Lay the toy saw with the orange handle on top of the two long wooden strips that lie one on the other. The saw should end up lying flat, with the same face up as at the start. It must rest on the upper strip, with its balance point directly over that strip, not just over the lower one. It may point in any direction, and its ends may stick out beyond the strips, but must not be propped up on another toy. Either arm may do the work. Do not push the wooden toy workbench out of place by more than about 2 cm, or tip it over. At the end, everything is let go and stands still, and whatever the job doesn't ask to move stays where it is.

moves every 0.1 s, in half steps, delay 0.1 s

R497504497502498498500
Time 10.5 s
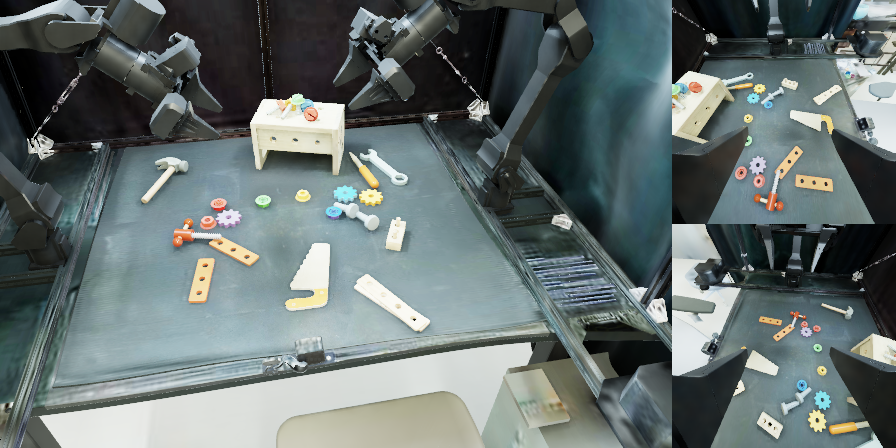C539 R504590448426564481474498597085 L453598439575566510514499401086

R486518491510492492500
R474534478521482486500
R466552468531472480500
R458570458536464475500
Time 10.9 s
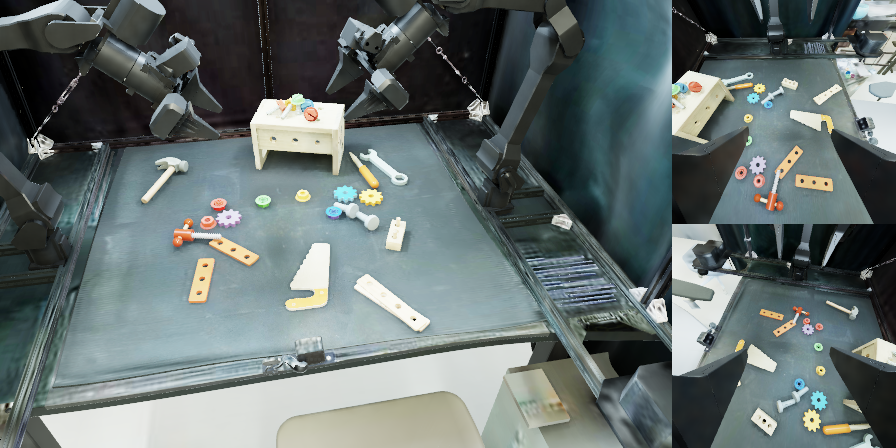C539 R500596444434573482462489592085 L453598439575566510514499401086

R455588453539456472500
R458602448542448468500
R463612445542442466500
R472620443541440464500
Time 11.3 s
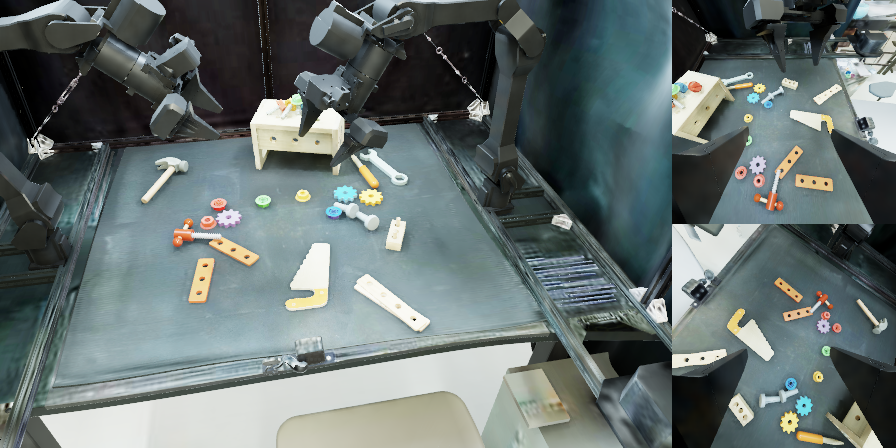C539 R491616433458590486430477568085 L453598439575566510514499401086

R480626444537438463500
R489626450533438464500
R499620457528442467500
R506608464523448470500
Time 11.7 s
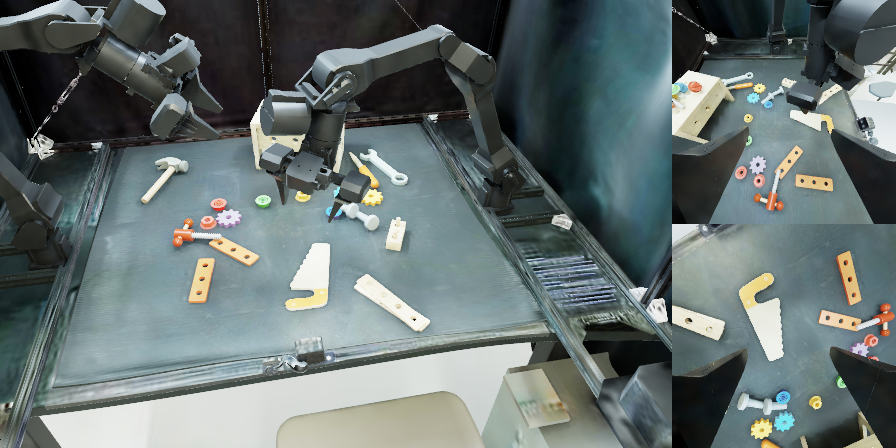C539 R489642423486599495404488527085 L453598439575566510514499401086

R510592472518458473500
R509568479513468480500
R507542489507480487500
R502516498501492496500
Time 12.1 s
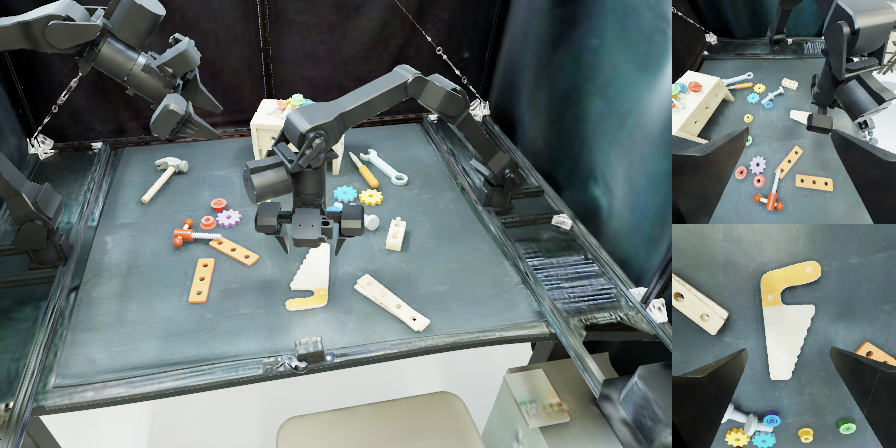C539 R491656419501600503400501503085 L453598439575566510514499401086

hold
hold
hold
hold
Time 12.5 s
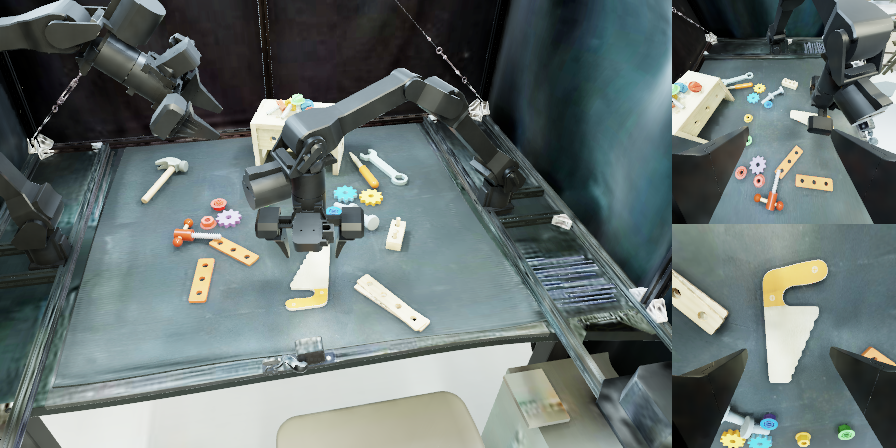C539 R491656419501600503400501502085 L453598439575566510513499401086

hold
R500506500500502500494
R498514498500502500494
R498522498500500500494
R500530498
R500526498
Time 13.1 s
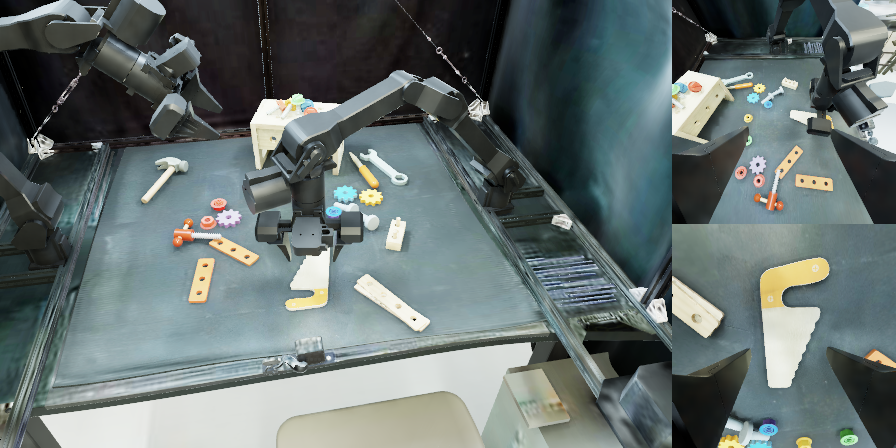C539 R491660419501600502400501503076 L453598439575566510513499401086

R500526500
R500526500500502500500
R500524500
R500520500
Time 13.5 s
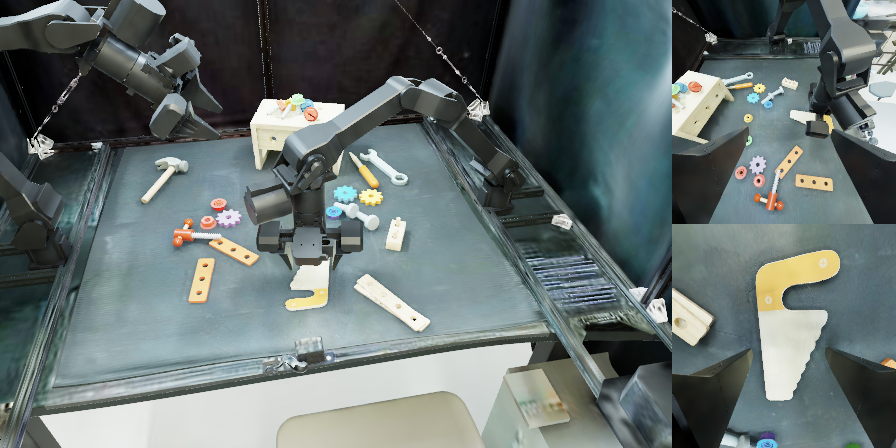C539 R491665419501600503400501503075 L453598439575566510513499401086

R500518500
R502514500
R502506500
R502504500500500498473
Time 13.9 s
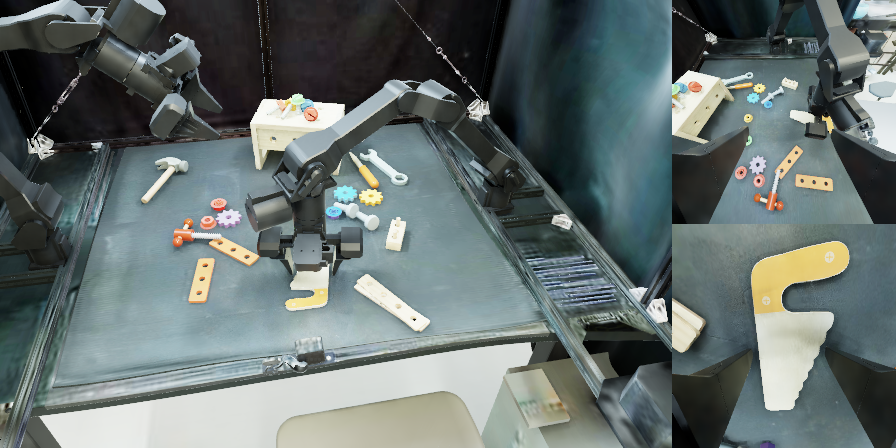C539 R491668419501600503400501503075 L453598439575566510513499401086

R500502500500500500473
R500500500500500500485
R500500500500500500491
R498500500500500500491
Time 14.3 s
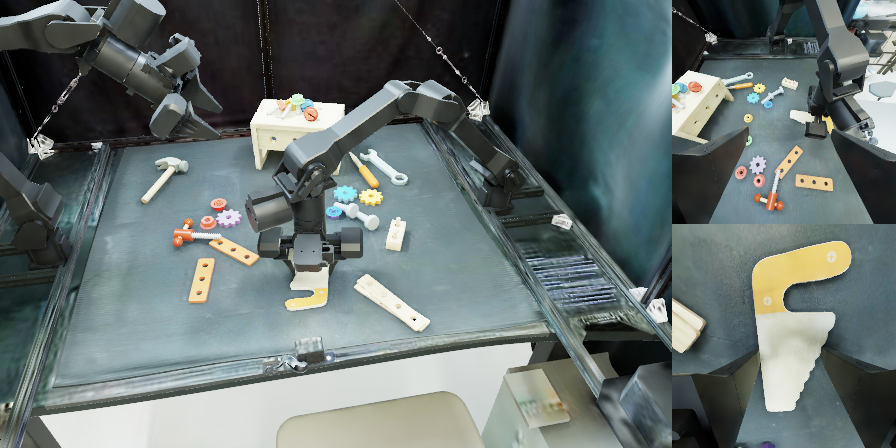C539 R491668419501600502400501503058 L453598439575566510513499401086

R500500498500500500491
R500490502
R502480502
R500472500
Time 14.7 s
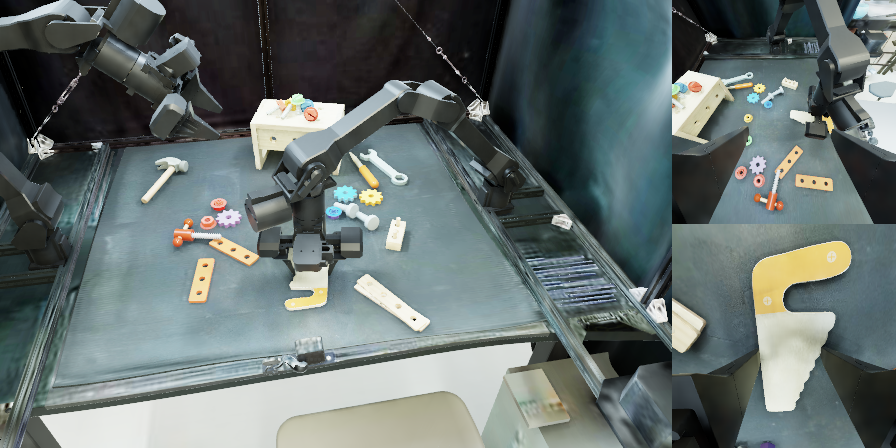C539 R491666419501600502400501503058 L453598439575566510513499401086

R498470500
R498468500
R500476500
R500478498
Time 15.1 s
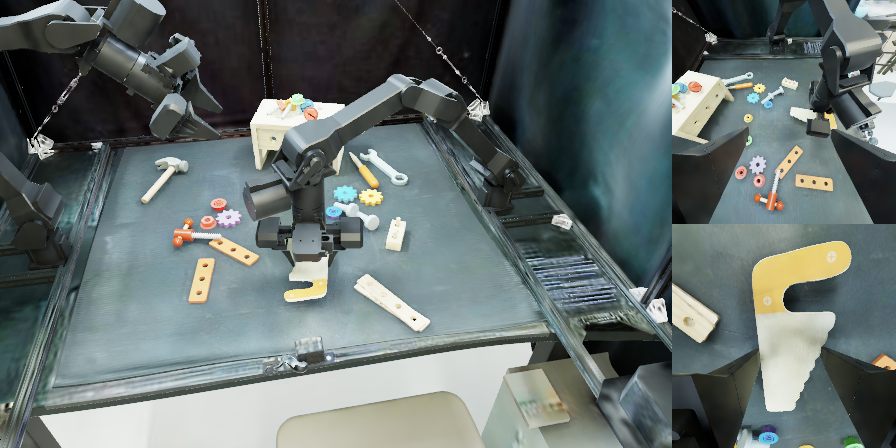C539 R491661419501600503400501503058 L453598439575566510513499401086

R500474500
R498480500
R500494500
hold
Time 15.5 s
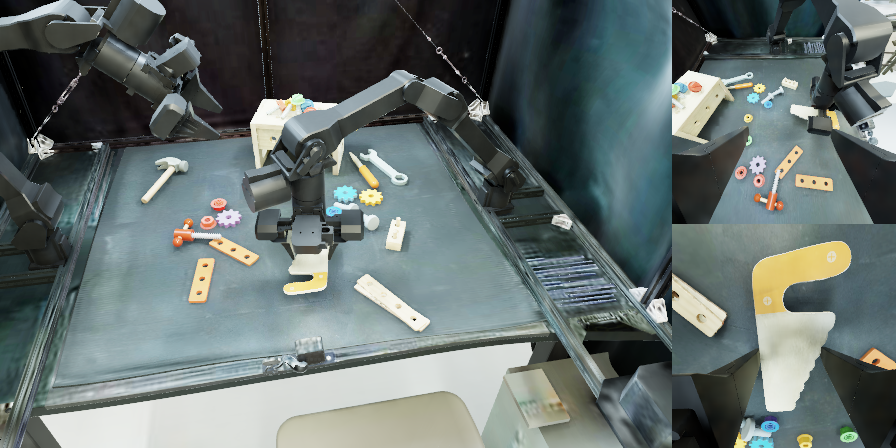C539 R491657419501600503400501503058 L453598439575566510513499401086

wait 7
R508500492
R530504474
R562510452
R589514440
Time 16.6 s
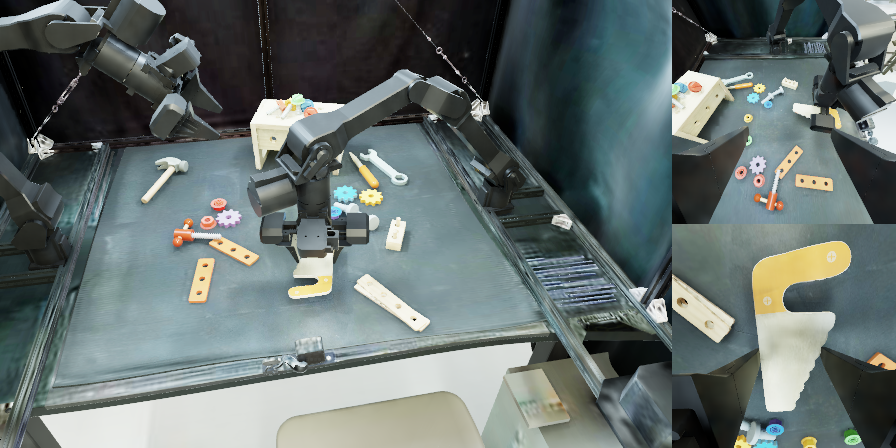C539 R497658414501600503400501504058 L453598439575566510513499401086

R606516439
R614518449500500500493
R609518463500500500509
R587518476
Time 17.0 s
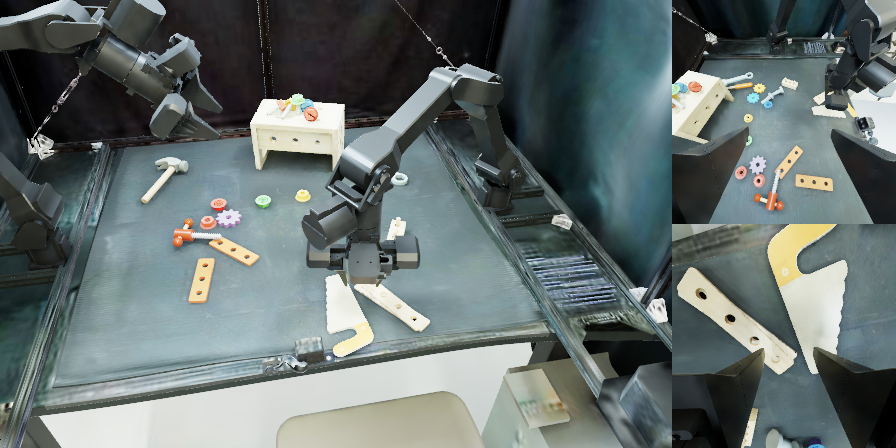C539 R519661403501600503400501503049 L453598439575566510513499401086

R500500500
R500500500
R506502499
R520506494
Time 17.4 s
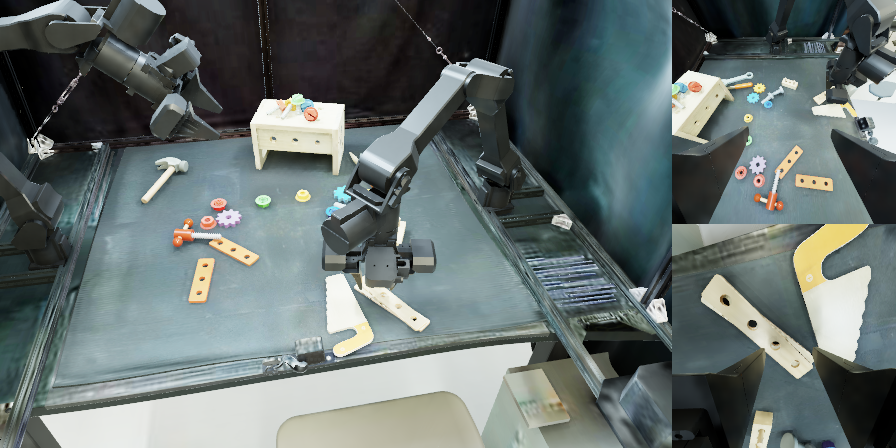C539 R523662402501600503400501504049 L453599439575566510513499401086

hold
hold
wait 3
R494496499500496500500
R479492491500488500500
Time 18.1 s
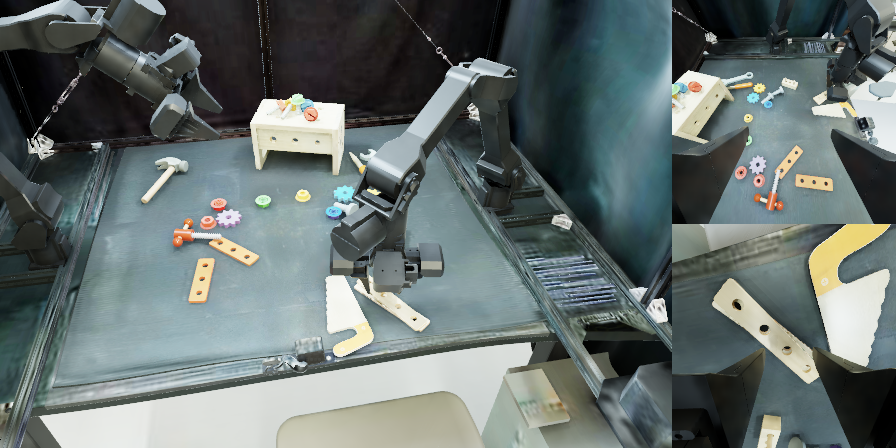C539 R523662402501600503400501503049 L453599439575566510513499401086

R461488483500480500500
R449484480500472500500
R443482481500468500500
R442484483500468500500
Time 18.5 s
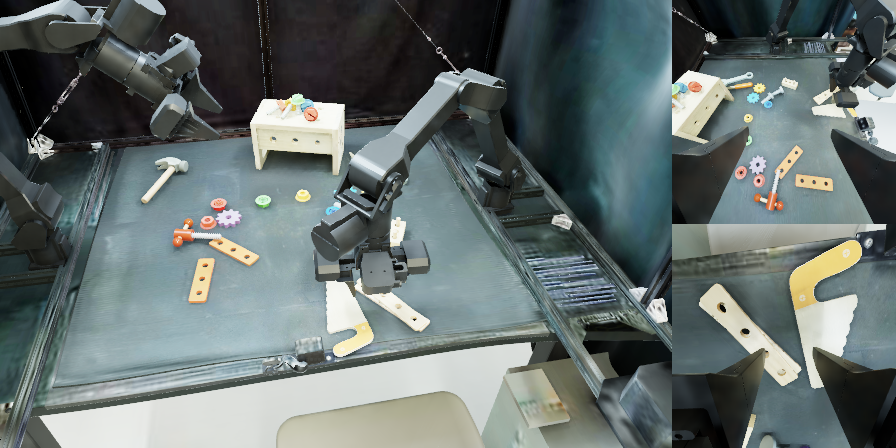C539 R514659398501600502401501485049 L453599439575566510513499401086

R450488487502470500500
R461492493502474500500
R474496496500484500500
R490500500500494498500
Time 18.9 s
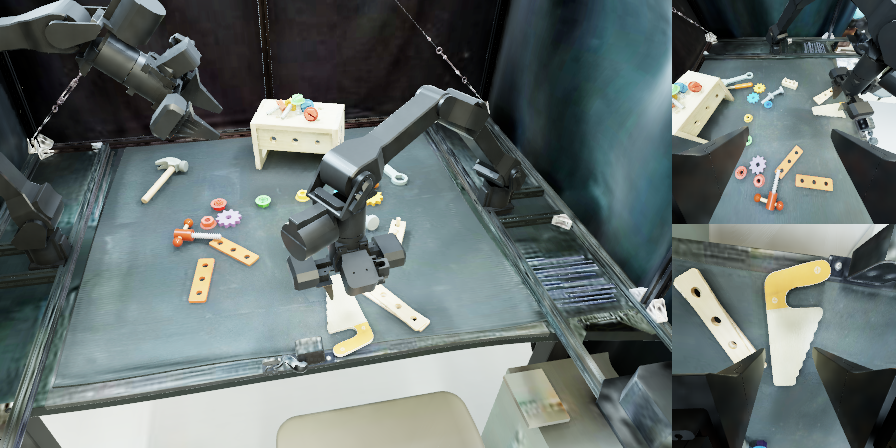C539 R505657396500600503405501467049 L453599439575566510513499401086

hold
hold
hold
hold
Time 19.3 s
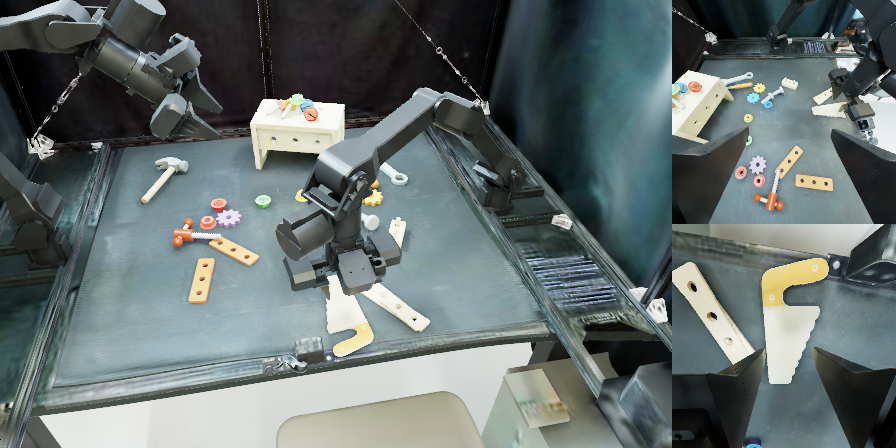C539 R505657397501600503405502468049 L453599439575566510513499401086

R500508498500500500514
R501512496500500500514
R500522498500500500516
R500528500500502500507
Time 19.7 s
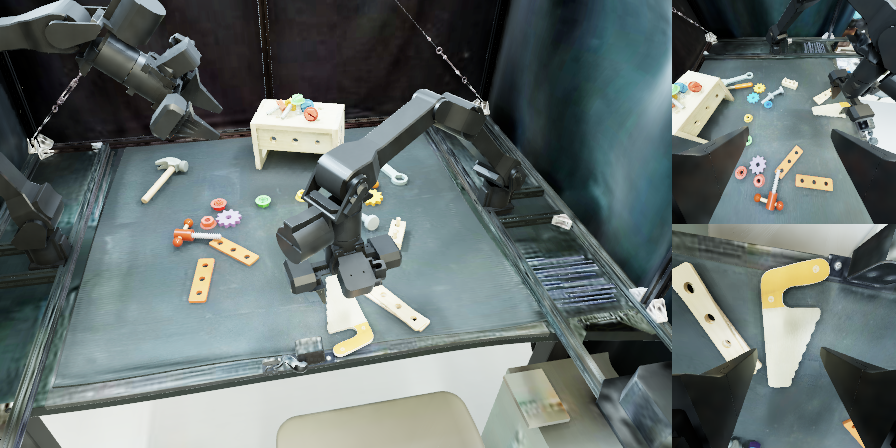C539 R505659396501600503406502467066 L453599439575566510513499401086

R500524500500502500506
R500522500
R500524500
R500522500
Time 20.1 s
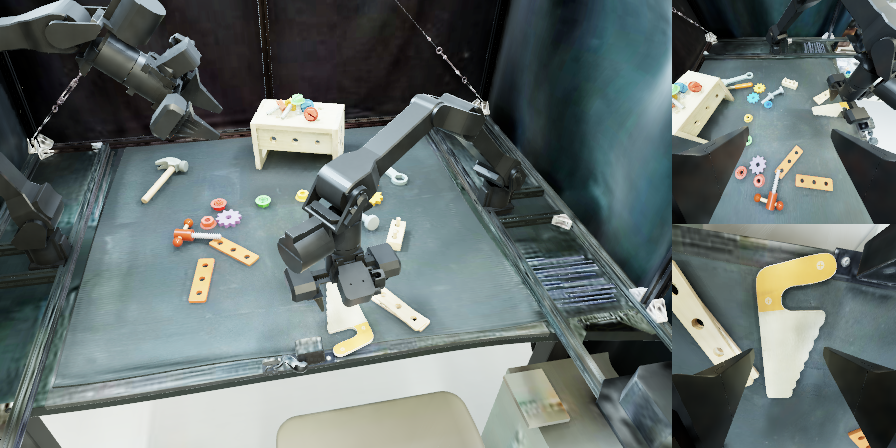C539 R505664396500600503405501468072 L453599439575566510513499401086

R500518502
R500514502
R502512500
R502510500
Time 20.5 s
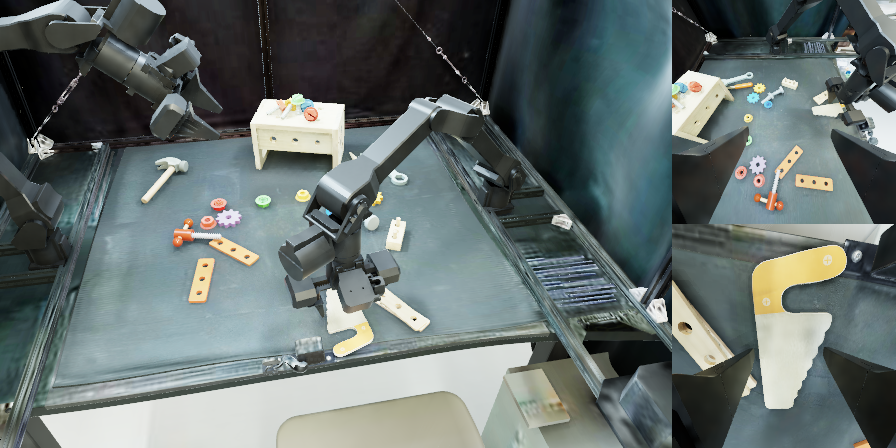C539 R505667396500600503405501468072 L453599439575566510513499401086

R500504502500500498477
R500502502500500498477
R500500500500500500487
R500500500500500500490
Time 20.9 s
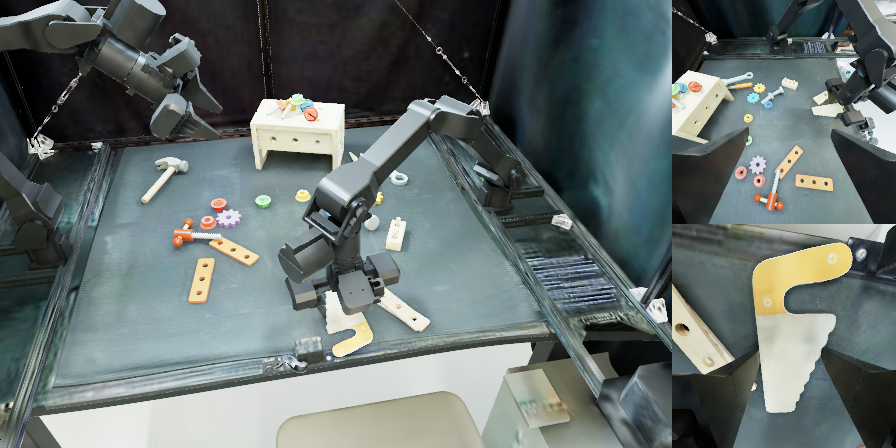C539 R505668396501600503405502468059 L453599439575566510513499401086

R502502502500500500490
R502500500500500500490
R500488502
R500480502
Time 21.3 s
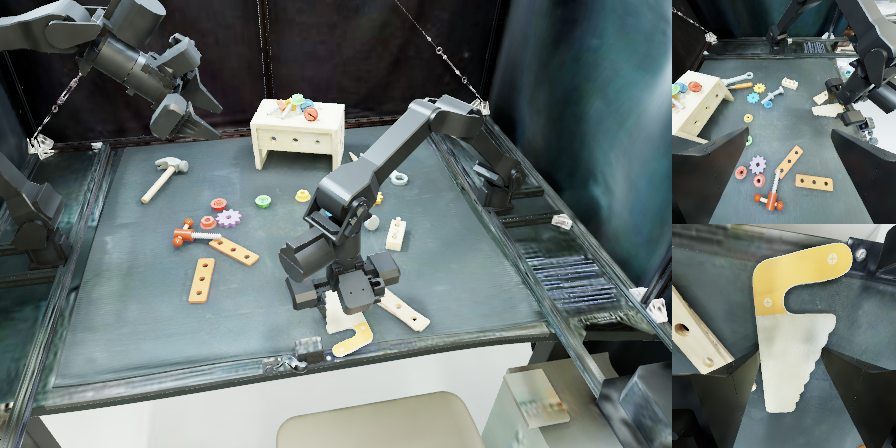C539 R505667396501600503405501468059 L453599439575566510513499401086

R500472498
R498470498
R500468498
R500476500
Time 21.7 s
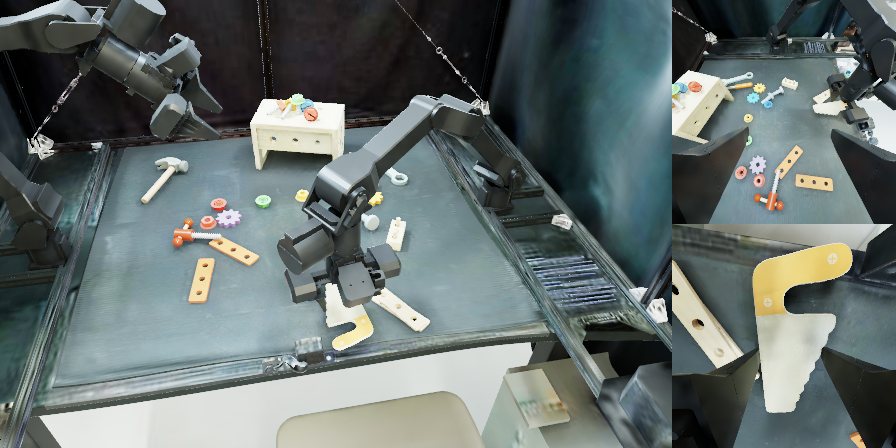C539 R505662396501600503405502468059 L453599439575566510513499401086

R500476500
R498472498
R498482500
R500494500
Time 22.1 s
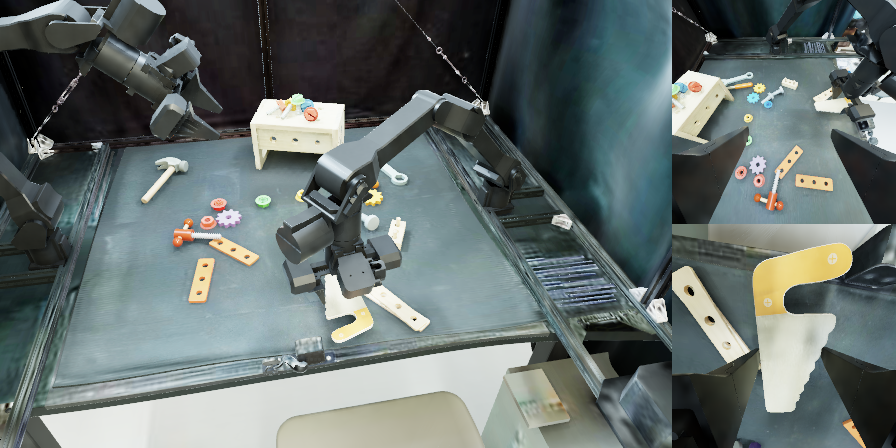C539 R505657396501600503405502468059 L453599439575566510513499401086

hold
hold
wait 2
R504500501
R518502502
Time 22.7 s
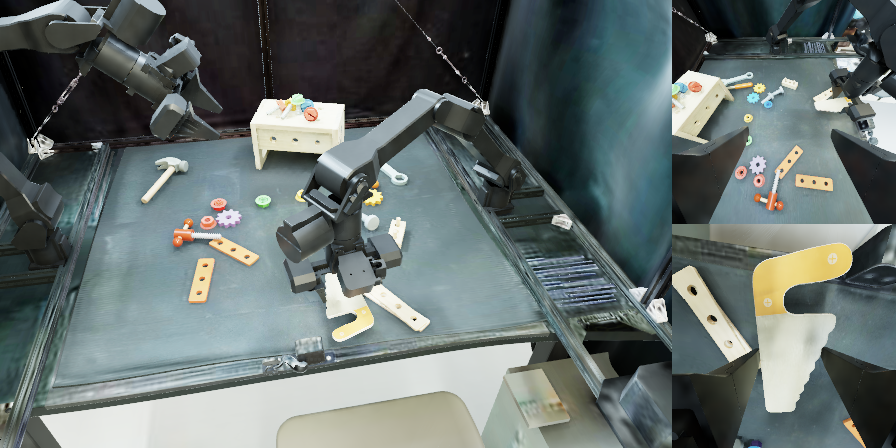C539 R505658396501600503405502468059 L453599439575566510513499401086

R536508504
R554512508
R562518514
R567518519
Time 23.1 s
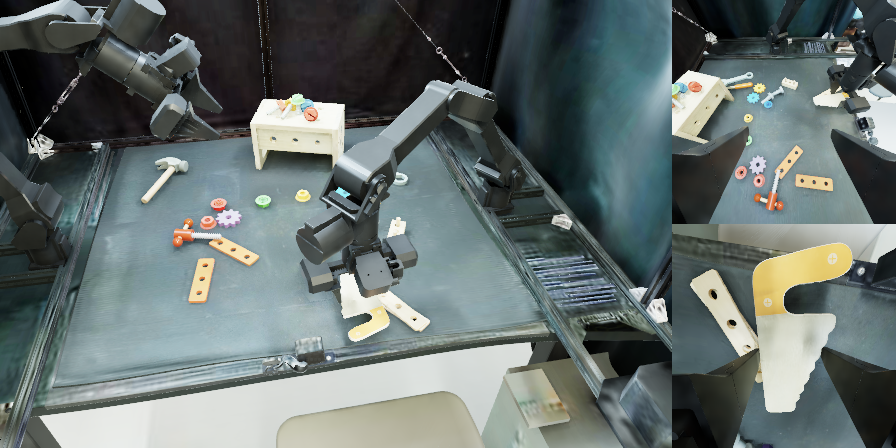C539 R515660398501600503405502468059 L453599439575566510513499401086

R565520521
R553516520
R534510514
R513504505
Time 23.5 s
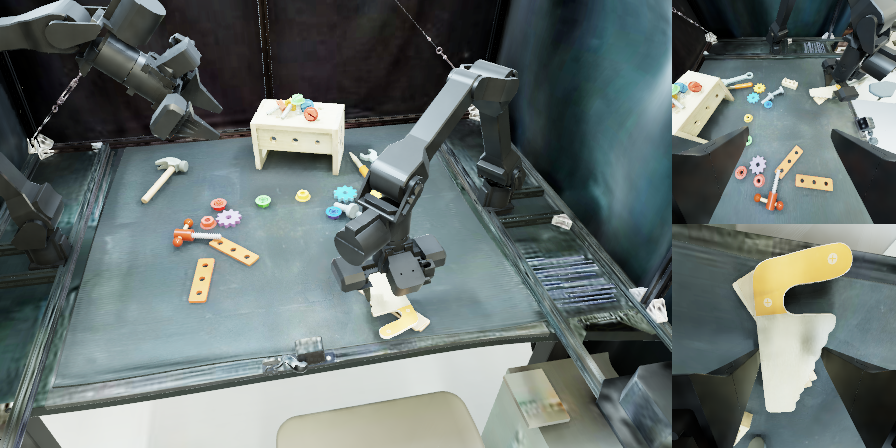C539 R526663402501600503405502468059 L453599439575566510513499401086

hold
hold
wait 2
R500506500
R500512500
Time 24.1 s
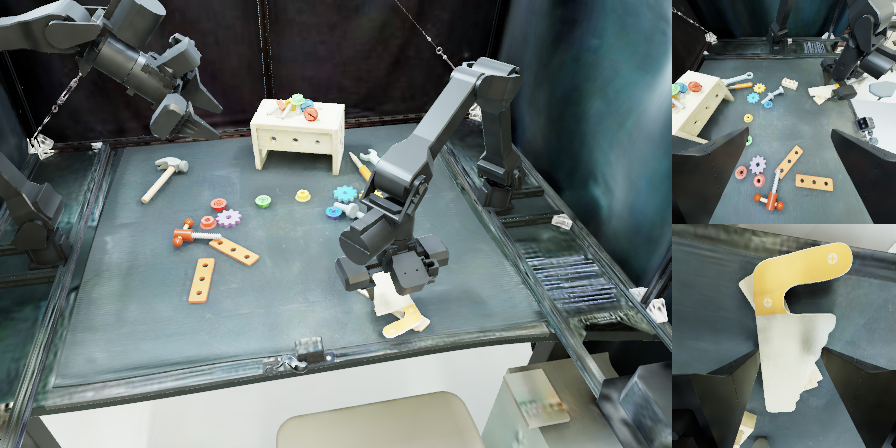C539 R526663402500600503405501468059 L453599439575566510513499401086

R500514500
R500510500
R500506500
R500504500
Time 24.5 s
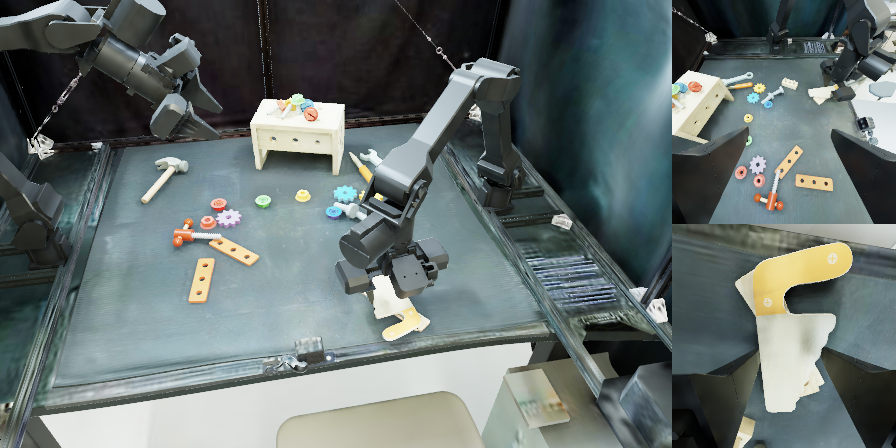C539 R526665402500600503405501468059 L453599439575566510513499401086

R500502500500500500516
R500500500500500500516
R500500500500500500512
hold
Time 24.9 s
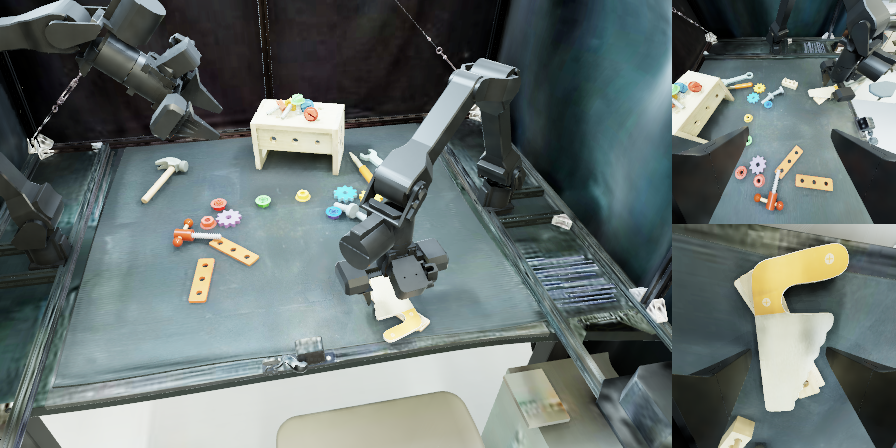C539 R526665402500600503405501468076 L453599439575566510513499401086

hold
hold
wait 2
R500488500
R500476500
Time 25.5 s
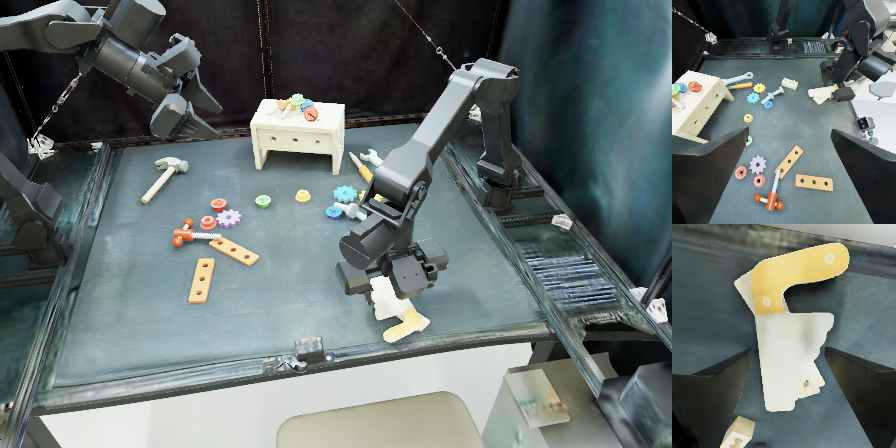C539 R526665401500600503405501468074 L453599439575566510513499401086

R498472498
R500472498
R500472498
R500470500
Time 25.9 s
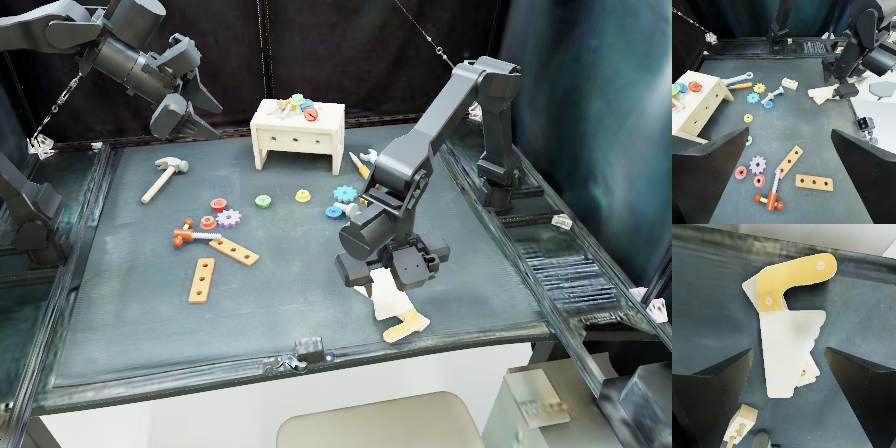C539 R526659402501600503405501468074 L453599439575566510513499401086

R498470502
R500472500
R500472500
R500470500
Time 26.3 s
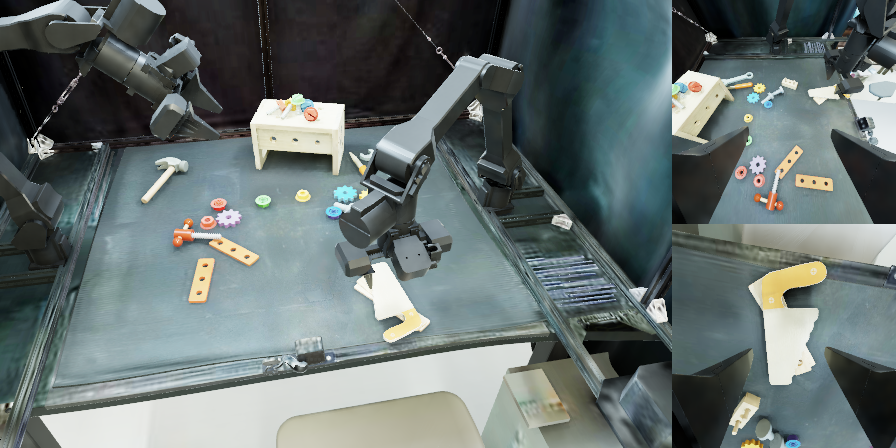C539 R526653401501600503405501468074 L453599439575566510513499401086

R498476500
R498490500
hold
hold
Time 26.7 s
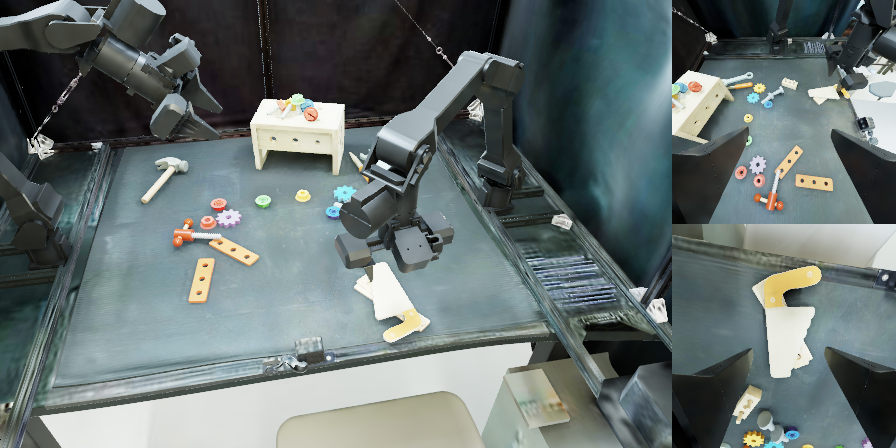C539 R526650401500600503405501468074 L453599439575566510513499401086

hold
hold
hold
hold
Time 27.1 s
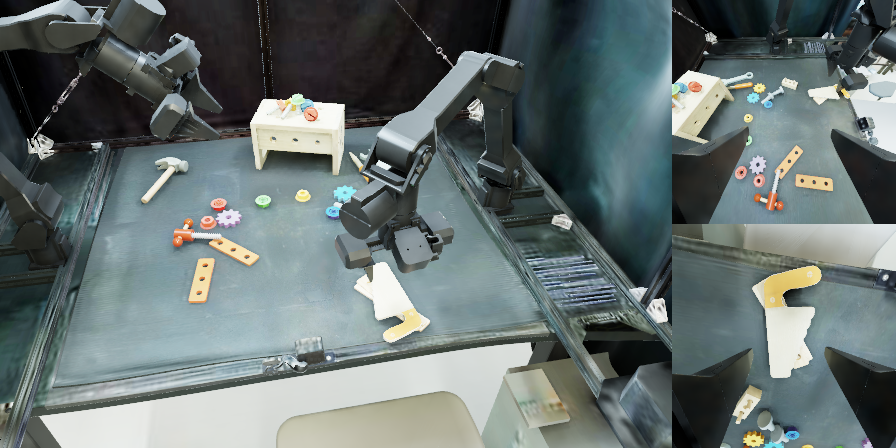C539 R526650401500600503405501468074 L453599439575566510513499401086

hold
hold
hold
hold
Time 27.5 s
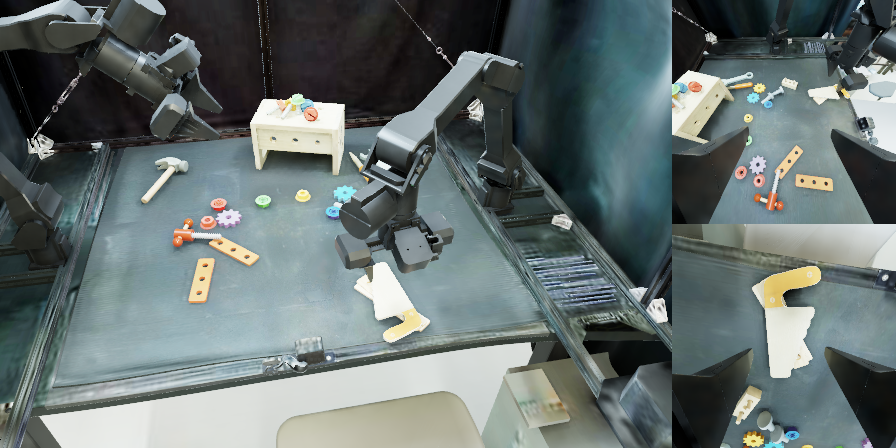C539 R526650401500600503405501468074 L453599439575566510513499401086

hold
hold
hold
